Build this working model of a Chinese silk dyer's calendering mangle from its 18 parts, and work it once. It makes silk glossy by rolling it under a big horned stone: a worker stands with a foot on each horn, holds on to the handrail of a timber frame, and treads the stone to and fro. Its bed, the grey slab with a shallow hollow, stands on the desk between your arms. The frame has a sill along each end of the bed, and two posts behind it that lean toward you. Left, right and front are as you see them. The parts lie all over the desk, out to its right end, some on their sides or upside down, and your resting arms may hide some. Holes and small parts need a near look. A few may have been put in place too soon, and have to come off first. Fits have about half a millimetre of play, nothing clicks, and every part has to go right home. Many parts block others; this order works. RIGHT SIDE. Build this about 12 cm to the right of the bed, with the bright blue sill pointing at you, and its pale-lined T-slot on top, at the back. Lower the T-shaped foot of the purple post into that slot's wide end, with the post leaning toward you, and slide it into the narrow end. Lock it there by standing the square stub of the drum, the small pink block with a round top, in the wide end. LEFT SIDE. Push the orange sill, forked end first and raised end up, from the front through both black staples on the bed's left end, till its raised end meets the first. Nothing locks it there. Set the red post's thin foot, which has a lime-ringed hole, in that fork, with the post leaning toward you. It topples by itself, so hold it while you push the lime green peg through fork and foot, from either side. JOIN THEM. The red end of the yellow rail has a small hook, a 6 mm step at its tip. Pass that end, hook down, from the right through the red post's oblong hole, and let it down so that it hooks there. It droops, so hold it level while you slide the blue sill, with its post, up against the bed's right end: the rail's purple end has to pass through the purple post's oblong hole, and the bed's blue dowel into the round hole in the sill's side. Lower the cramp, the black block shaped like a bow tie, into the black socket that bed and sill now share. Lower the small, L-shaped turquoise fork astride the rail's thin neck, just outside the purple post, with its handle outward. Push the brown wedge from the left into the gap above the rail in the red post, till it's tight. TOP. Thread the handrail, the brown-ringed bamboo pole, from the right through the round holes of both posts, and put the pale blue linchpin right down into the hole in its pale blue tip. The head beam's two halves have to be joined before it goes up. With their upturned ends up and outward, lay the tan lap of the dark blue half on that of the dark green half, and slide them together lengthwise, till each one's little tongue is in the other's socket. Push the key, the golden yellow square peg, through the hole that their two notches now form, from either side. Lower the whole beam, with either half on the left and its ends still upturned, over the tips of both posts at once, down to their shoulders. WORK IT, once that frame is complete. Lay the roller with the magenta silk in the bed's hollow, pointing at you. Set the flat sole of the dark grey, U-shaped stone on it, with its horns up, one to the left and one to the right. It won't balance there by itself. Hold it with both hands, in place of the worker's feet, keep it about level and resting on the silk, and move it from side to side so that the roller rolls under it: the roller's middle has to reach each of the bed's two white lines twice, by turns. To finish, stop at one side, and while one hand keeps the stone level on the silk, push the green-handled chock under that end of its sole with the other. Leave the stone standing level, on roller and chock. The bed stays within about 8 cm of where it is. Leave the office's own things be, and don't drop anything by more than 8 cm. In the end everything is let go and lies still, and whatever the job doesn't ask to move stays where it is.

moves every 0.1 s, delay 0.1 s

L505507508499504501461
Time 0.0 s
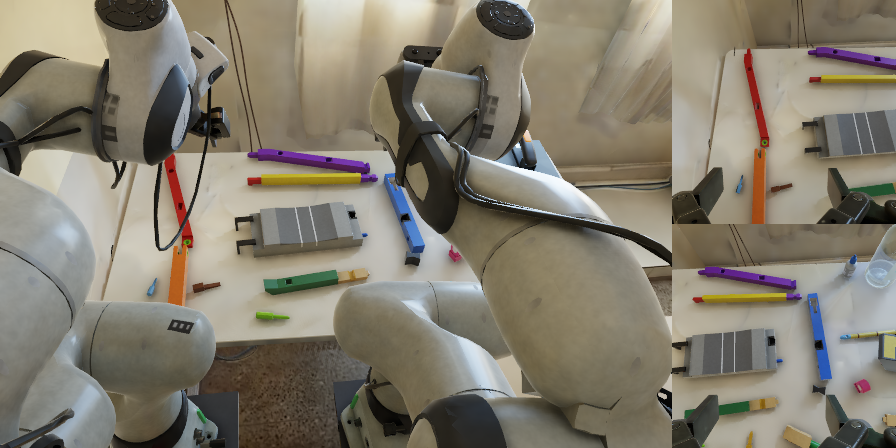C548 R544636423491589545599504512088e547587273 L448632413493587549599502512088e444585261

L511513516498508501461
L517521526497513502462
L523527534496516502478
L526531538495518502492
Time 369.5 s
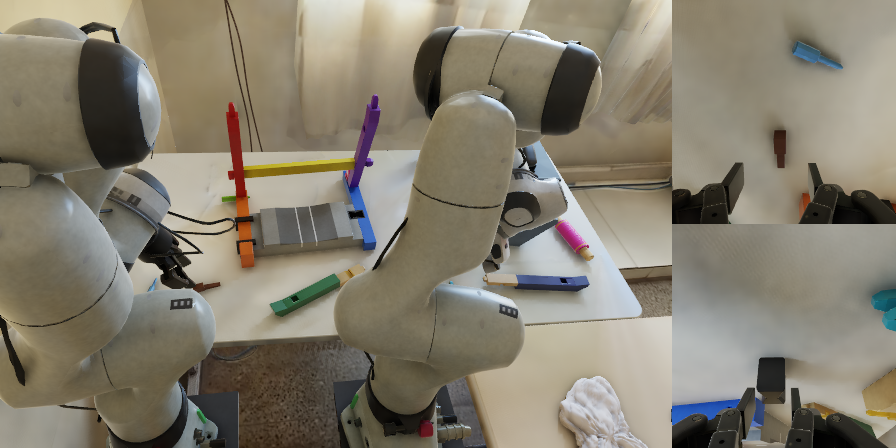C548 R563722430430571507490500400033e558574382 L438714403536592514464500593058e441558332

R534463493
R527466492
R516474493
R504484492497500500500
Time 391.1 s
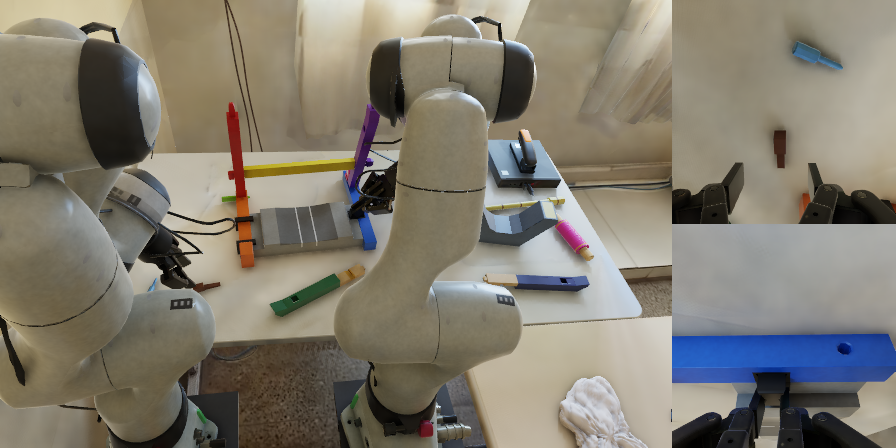C548 R528718461431571486520500402017e545582394 L438714403536592514464500593058e441558332

R500509500
R500509500
R500509500
R500509500
R500509500
R500509500
R500509500
R500509500
R500505500
R500502500
R500502500500501500521
R500502500500501500521
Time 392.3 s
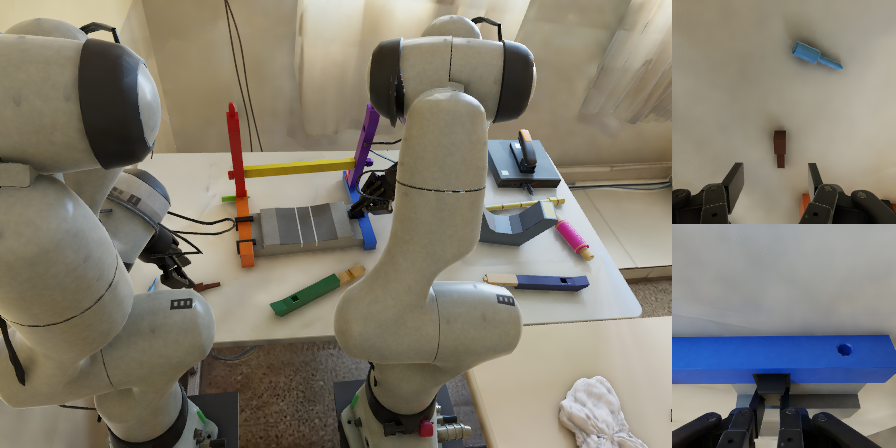C548 R528719461431571486520500402017e545582394 L438714403536592514464500593058e441558332

R500502500500501500521
R500502499500501501511
R499502498
R499502498
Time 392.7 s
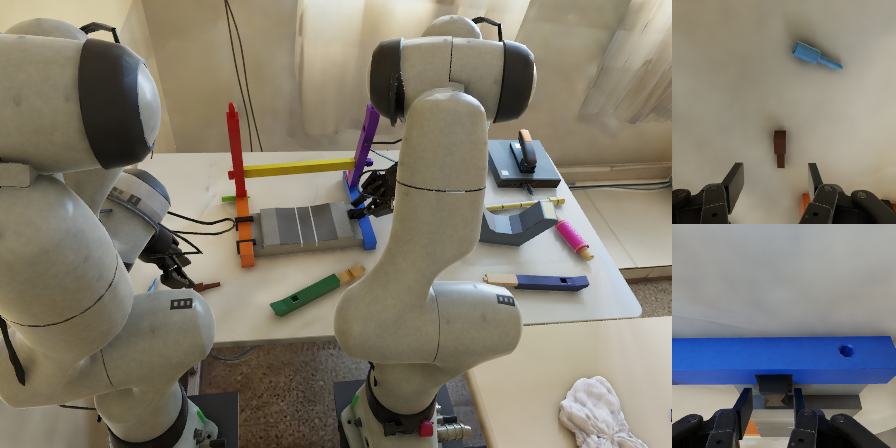C548 R529719462431571486519500402038e545583394 L438714403536592514464500593058e441558332

R498501498
R498500498
R498499498
R498499499
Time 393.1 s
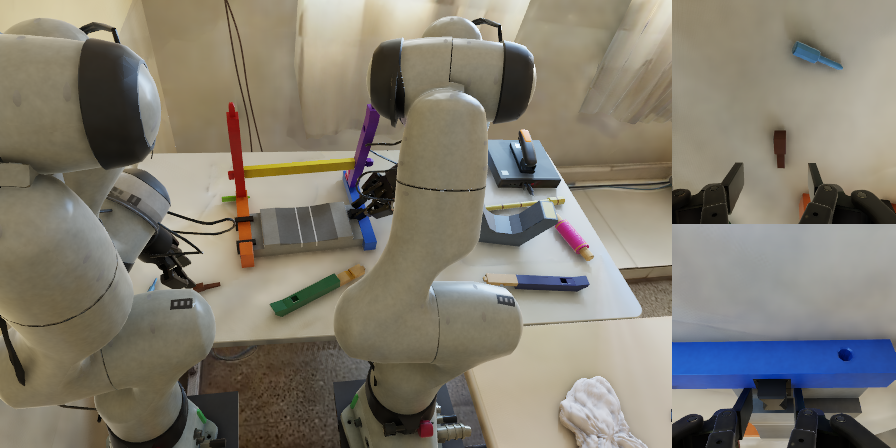C548 R529719461430570486519500402038e545583394 L438714403536592514464500593058e441558332

R499499499
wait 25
R503495500
R507491501
R516481502500499499500
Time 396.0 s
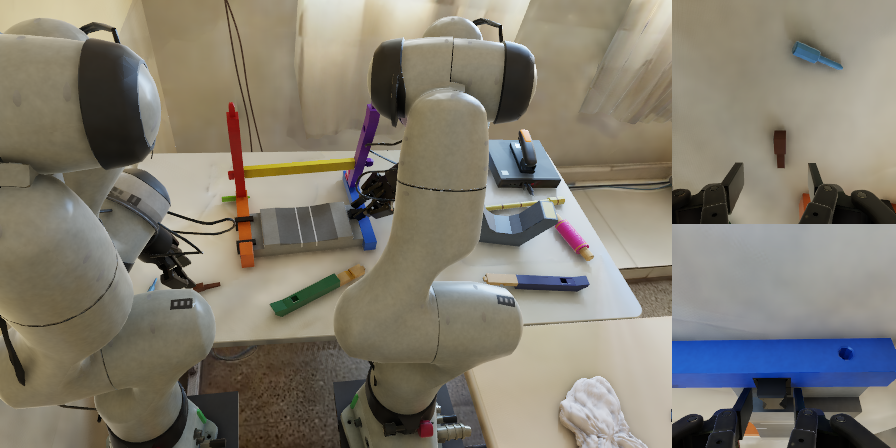C548 R529719461430570487519500402038e546583394 L438714403536592514464500593058e441558332

R525474503
R534475491499499497500
R541480479498499495500
R540487472497500494500
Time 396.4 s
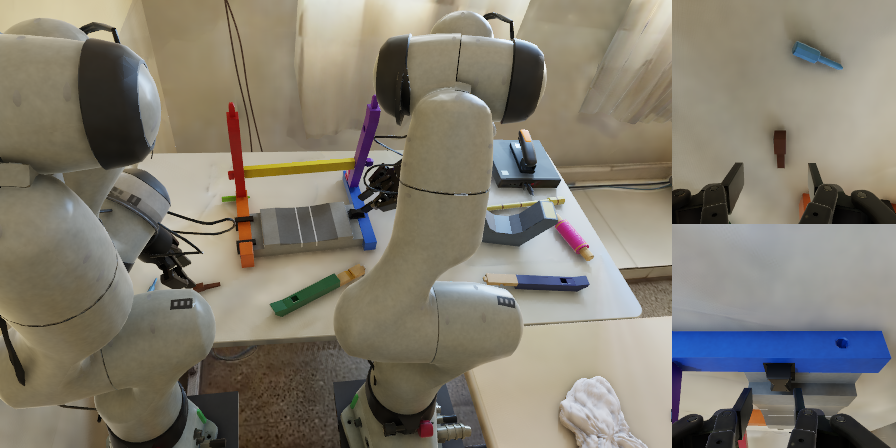C548 R534713463430570490517503402038e547580391 L438714403536592514464500593058e441558332

R538492464496500493500
R536495459497500493500
R534497459497499492500
R536498459498500492500
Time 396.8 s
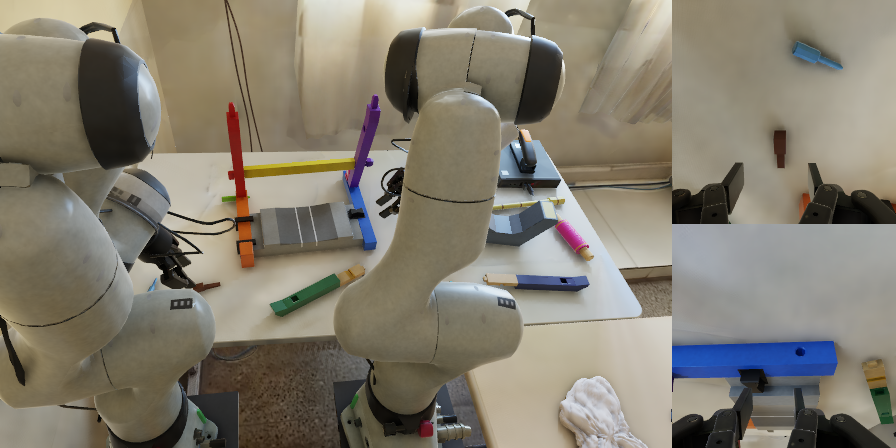C548 R544710455432573490515501401038e550576386 L438714403536592514464500593058e441558332

R537498459499500491500
R536498463499500492500
R537498462499500492500
R538498462499500493500
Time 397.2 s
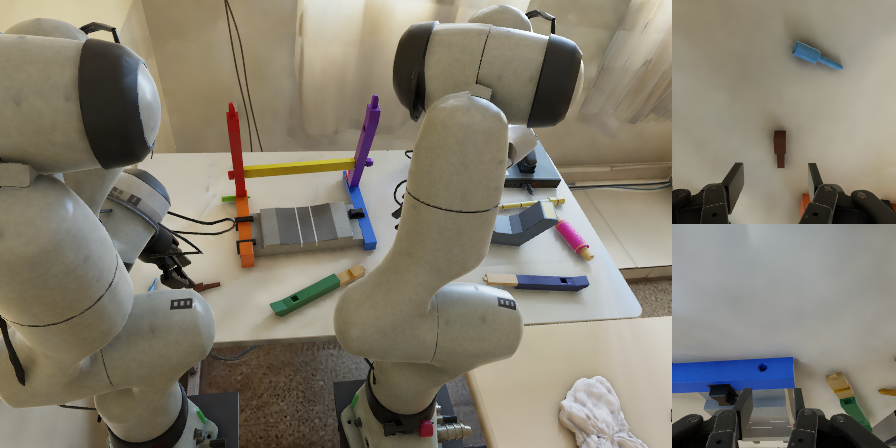C548 R553710444436576491512499401038e551571380 L438714403536592514464500593058e441558332

R539499463499500493500
R540500462500500495500
R541501462500500496500
R542501462500500496500
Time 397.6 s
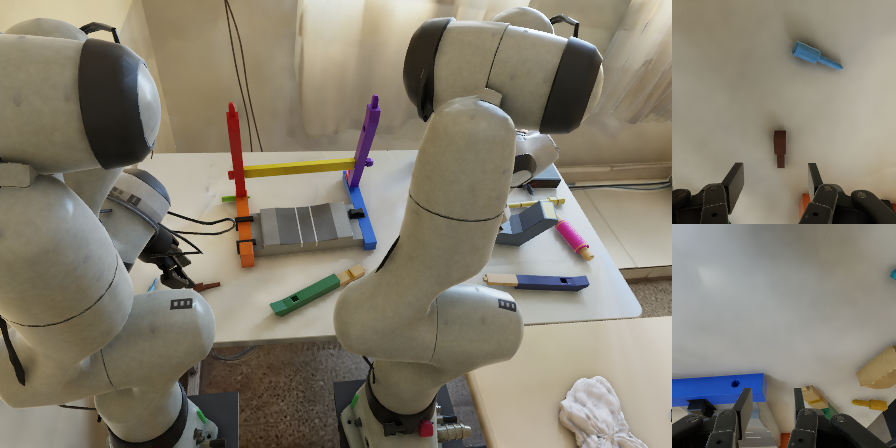C548 R563711434438578493510499400038e554569375 L438714403536592514464500593058e441558332

R544503462499500497500
R544503463499499498500
R544504464499499499500
R533502473
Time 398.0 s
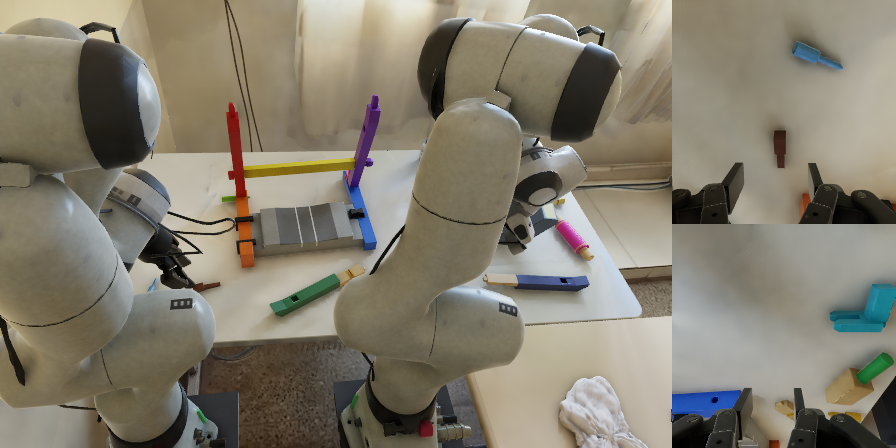C548 R574712424438579496507501400038e557568372 L438714403536592514464500593058e441558332

R533503472498499501522
R535506470498498502522
R538509467497498502521
R535510471496498502508
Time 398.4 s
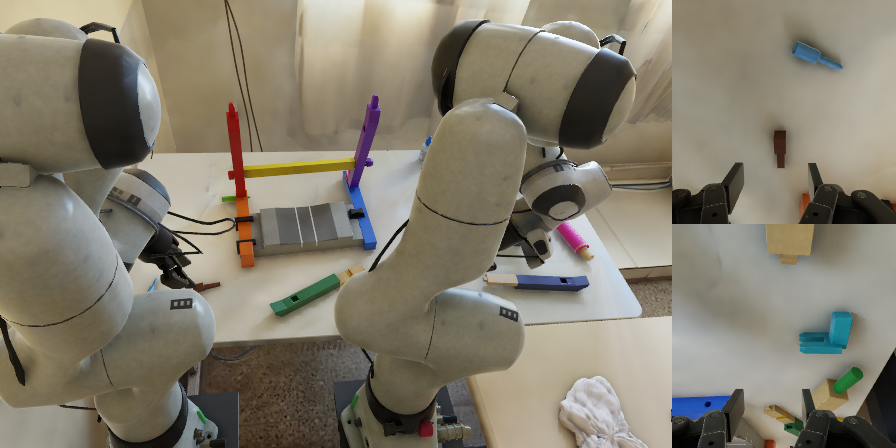C548 R581712417437577500504504400056e560568371 L438714403536592514464500593058e441558332

R534511473495497502500
R532511477495496501500
R531511480495496501500
R529510481495496501500
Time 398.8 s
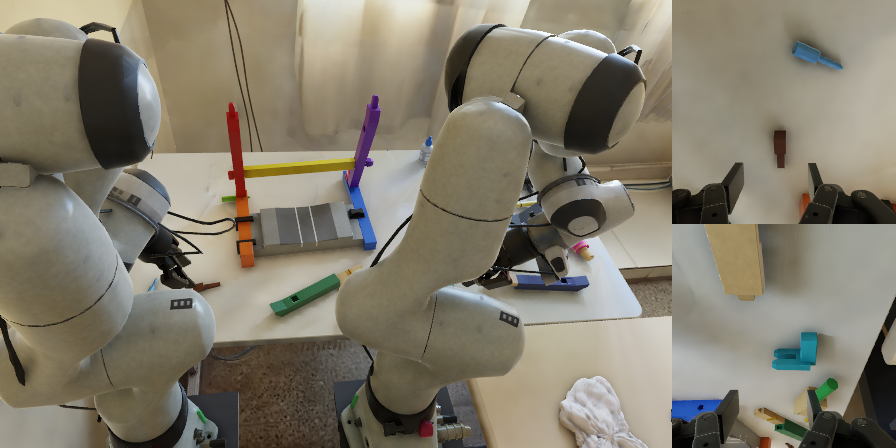C548 R588713411434575502502505400060e564569372 L438714403536592514464500593058e441558332

R527509482495496501500
R525508484495496500500
R523507485495496500500
R521507485494496500500
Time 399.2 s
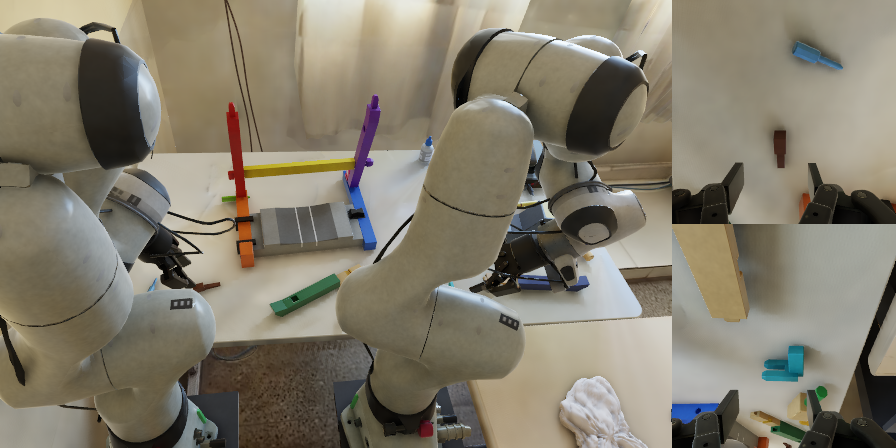C548 R591714408433574503501506400060e567571374 L438714403536592514464500593058e441558332

R521507485494496500500
R521507484494495500500
R520506486495495500500
R518506488495495500500
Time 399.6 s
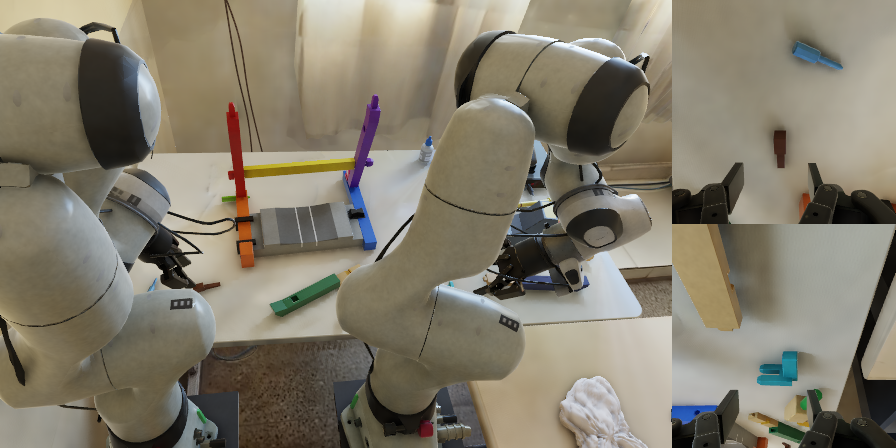C548 R593715407433574503501505400060e568572374 L438714403536592514464500593058e441558332

R516505489495496500500
R514505490495496500500
R514505490495496500500
R514505490495496499500
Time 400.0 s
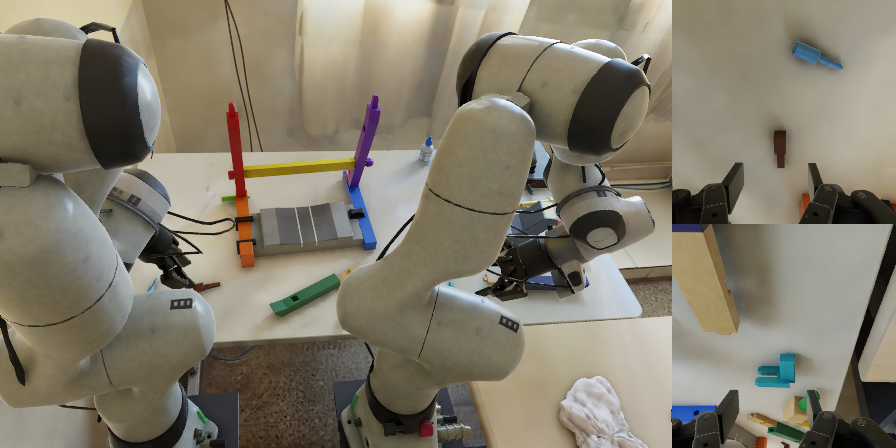C548 R594715406432573503501505400060e568573375 L438714403536592514464500593058e441558332

R513505492495496499500
R509504495496497499500
R504503498
hold
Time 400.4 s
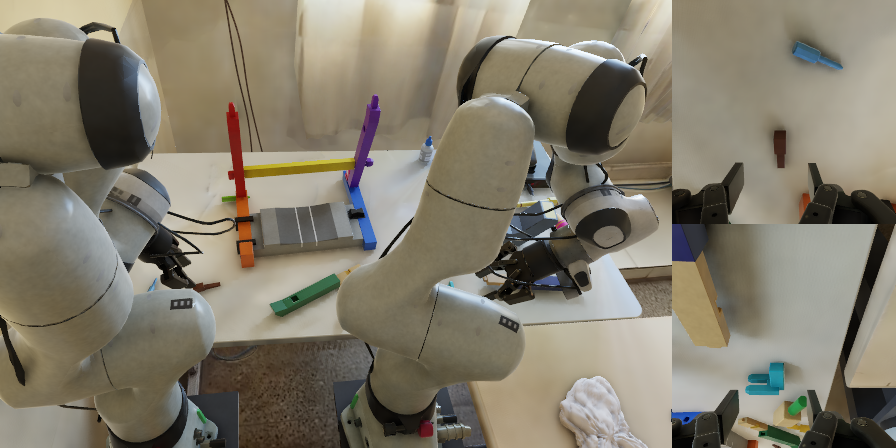C548 R598716404433574498505502400060e569575377 L438714403536592514464500593058e441558332

hold
R498498501
R498497501
R498497501
R498497501
R498497501
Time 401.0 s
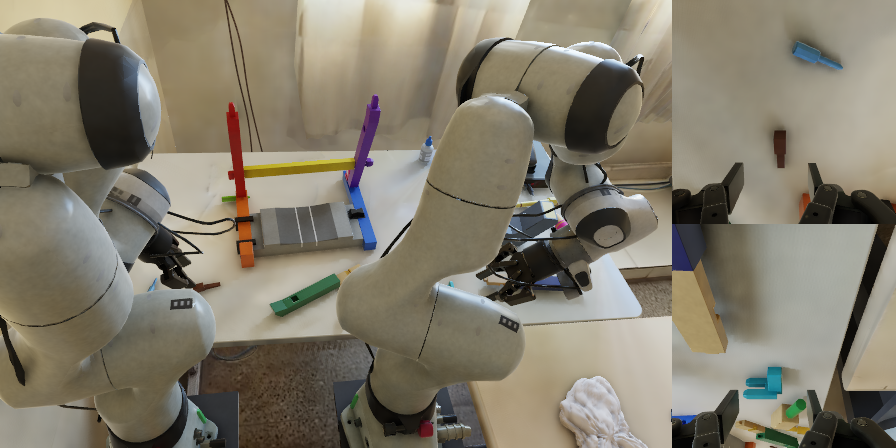C548 R598717404433574497506501400060e570575378 L438714403536592514464500593058e441558332

R498497501
R499497500
R499497500
R499497500
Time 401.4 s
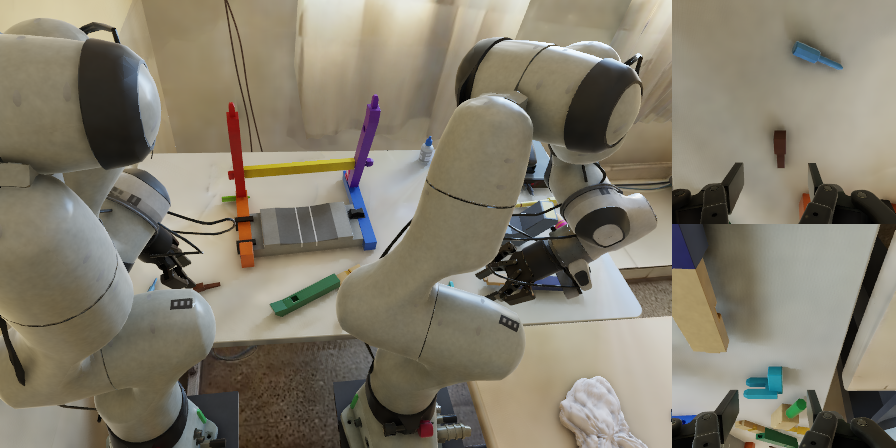C548 R598717404433574496506501400060e569575379 L438714403536592514464500593058e441558332

R498497500
R498498500
R498498500
R498499499
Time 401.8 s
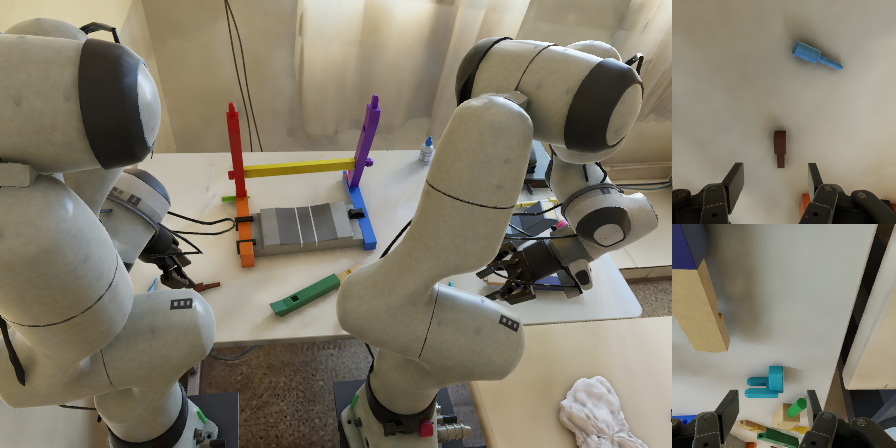C548 R598716404433574497505500400060e569575378 L438714403536592514464500593058e441558332

hold
hold
hold
hold
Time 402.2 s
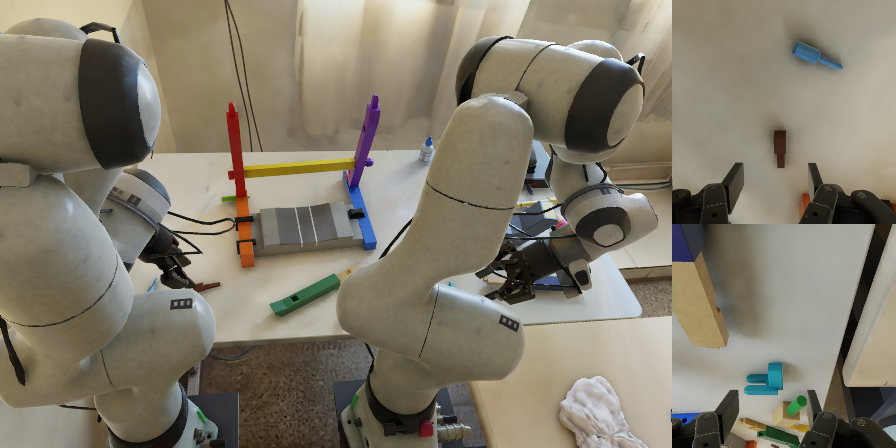C548 R597716404433574497505501400060e569575378 L438714403536592514464500593058e441558332

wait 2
R494509500
R488516500
R483520500
R484519503
R486518505
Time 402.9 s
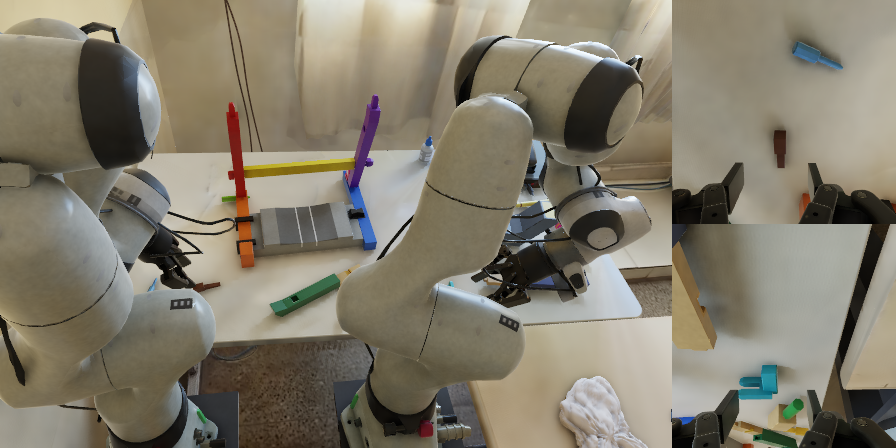C548 R595718402433574495506499400060e569575378 L438714403536592514464500593058e441558332

R488517507
R490516508502502500500
R491516508503502500500
R492516508503502500500
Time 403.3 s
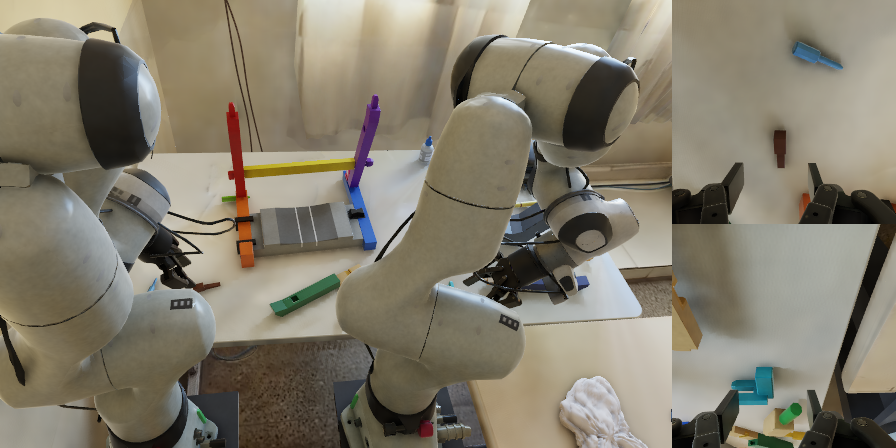C548 R591721402433574494507498400060e568575378 L438714403536592514464500593058e441558332

R493516508503502501500
R494517508503502501500
R495518508503502500500
R497517507503501500500
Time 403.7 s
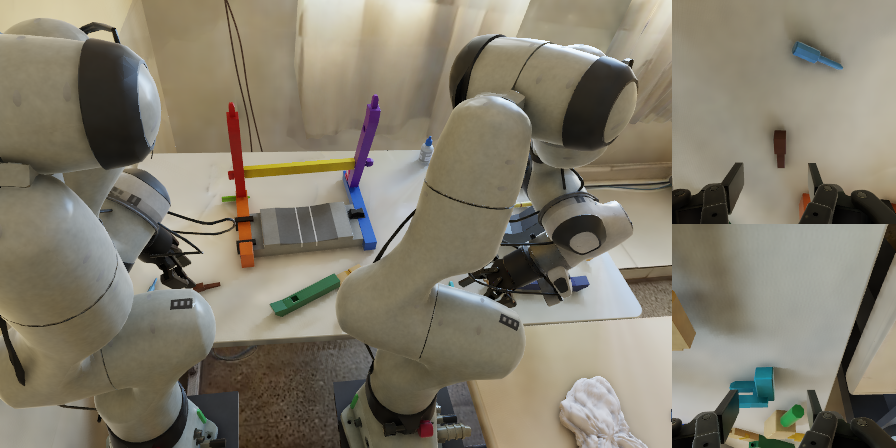C548 R589722402433574495506498400060e568575379 L438714403536592514464500593058e441558332

R498516507
R499514507
R500514507503501501500
R500514507503501501500
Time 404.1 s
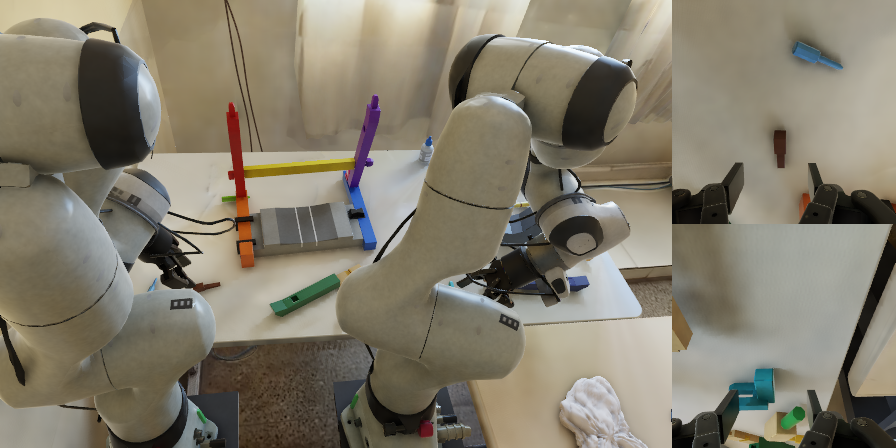C548 R588723402433574495506498400060e568575379 L438714403536592514464500593058e441558332

R500514507503501501500
R501513505
R502510503
R503506503
